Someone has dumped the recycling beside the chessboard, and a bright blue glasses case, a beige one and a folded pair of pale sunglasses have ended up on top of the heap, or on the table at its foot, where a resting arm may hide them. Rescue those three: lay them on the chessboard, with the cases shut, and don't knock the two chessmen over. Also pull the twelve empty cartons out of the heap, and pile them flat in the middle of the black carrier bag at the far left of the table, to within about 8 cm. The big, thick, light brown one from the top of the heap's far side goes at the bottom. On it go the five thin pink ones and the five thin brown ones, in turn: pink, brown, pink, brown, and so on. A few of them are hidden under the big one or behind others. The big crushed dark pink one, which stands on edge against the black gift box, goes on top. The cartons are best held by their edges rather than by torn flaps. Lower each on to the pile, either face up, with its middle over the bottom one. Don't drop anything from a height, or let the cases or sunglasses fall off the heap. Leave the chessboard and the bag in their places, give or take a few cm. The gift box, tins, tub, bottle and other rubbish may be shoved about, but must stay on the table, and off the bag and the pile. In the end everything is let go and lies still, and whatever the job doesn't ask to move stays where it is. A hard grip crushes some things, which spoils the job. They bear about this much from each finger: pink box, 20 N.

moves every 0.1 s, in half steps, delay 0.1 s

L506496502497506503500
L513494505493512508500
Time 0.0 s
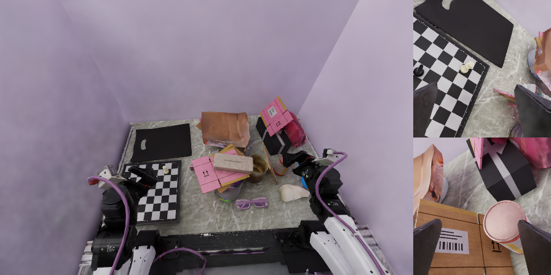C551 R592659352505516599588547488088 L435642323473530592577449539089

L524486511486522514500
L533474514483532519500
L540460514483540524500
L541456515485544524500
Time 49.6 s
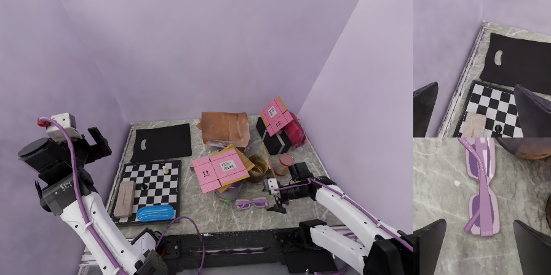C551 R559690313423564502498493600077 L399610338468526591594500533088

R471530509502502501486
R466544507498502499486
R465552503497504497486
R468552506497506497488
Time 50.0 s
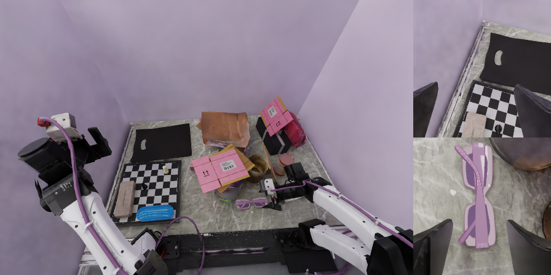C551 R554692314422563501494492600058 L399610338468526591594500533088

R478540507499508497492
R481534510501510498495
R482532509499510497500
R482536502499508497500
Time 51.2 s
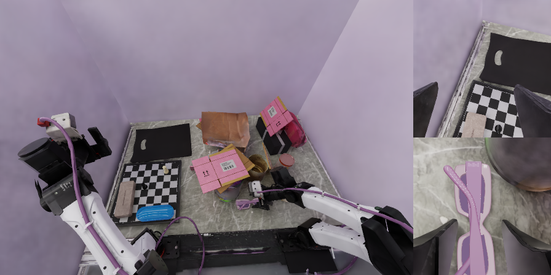C551 R545699316422563502496492600051 L399610338468526591594500533088

R503520497499506497500
R504520495
R506520494
R507520492
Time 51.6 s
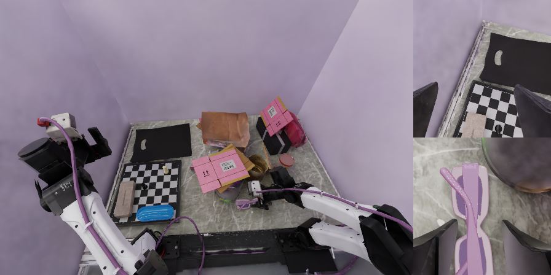C551 R545700316422563503497491600051 L399610338468526591594500533088

R505518491
R504510495
hold
hold
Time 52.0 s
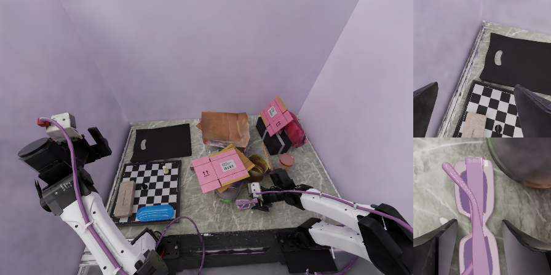C551 R546702315423564503498493600051 L399610338468526591594500533088

R500500500500500500494
R500500500500500500494
R501500498500500500487
R501500498500500500487
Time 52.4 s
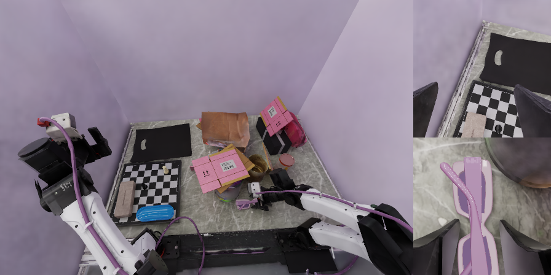C551 R546702316423564504499492600043 L399610338468526591594500533088

R501500498500498500487
R500500500500498500487
R500500500500498500487
R500500500500498500487
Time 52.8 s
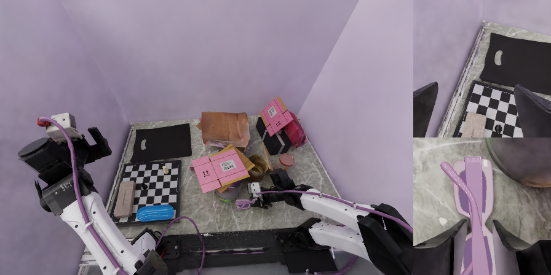C551 R546702315423564504499493600024 L399610338468526591594500533088

R500498500500498500487
R500498500500500500494
R500498500500500500494
R500498500500500500494
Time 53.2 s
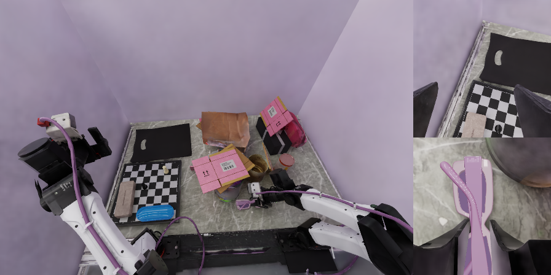C551 R546702315423564504499493600024 L399610338468526591594500533088

R500500500500500500504
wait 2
R499486502
R499472502
R499448502
R496426505
R495404509
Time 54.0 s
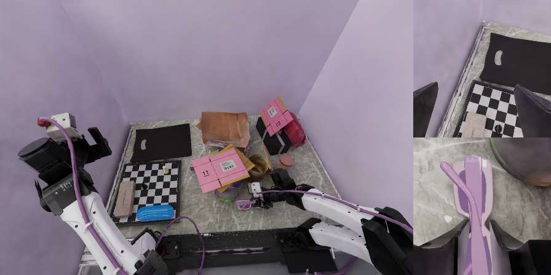C551 R546698315423564503499493600024 L399610338468526591594500533088

R499398504
R501398496
R505398493
R506398489494500498500
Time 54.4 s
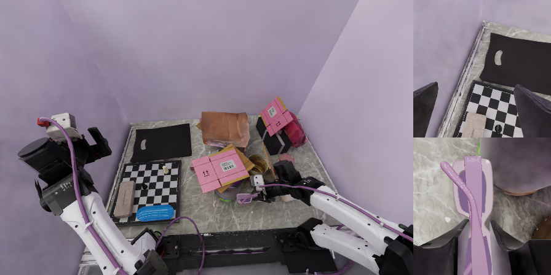C551 R545682317422563505499490600024 L399610338468526591594500533088

R506398489494500498500
R507398487
R507398487
R507398487
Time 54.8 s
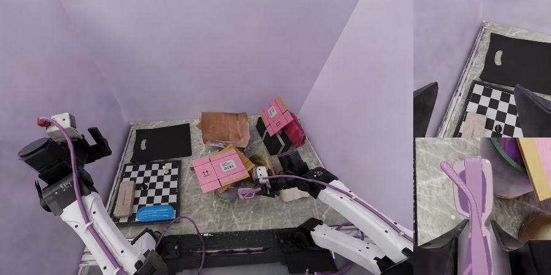C551 R545667317423563505498491600024 L399610338468526591594500533088

R504398489
R491402490
R477404492494500498500
R447402494494500498500
